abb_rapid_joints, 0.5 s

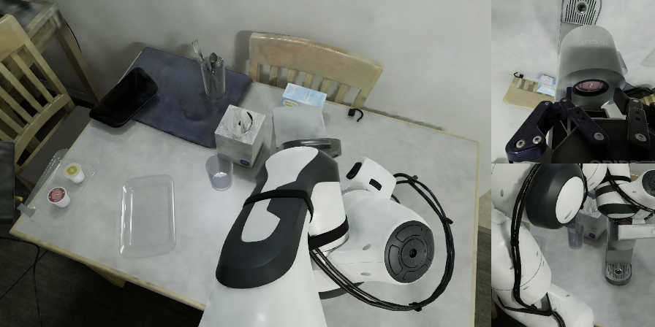R joints -8 -18 0 -151 59 152 -88, 502 -33 294, 53 31 -79, -49 87 1, 65. Camera 157 -8 946, 49 15 -86, 29 -96 0
MoveAbsJ [-8.4,-18.3,-0.1,-151.4,59.1,151.9,-87.7], vmax, fine, tool0;
g_MoveTo 64.8;

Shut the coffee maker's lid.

MoveAbsJ [-13.2,-26.5,0.7,-152.5,50.7,145.5,-80.8], vmax, fine, tool0;
g_MoveTo 64.2;
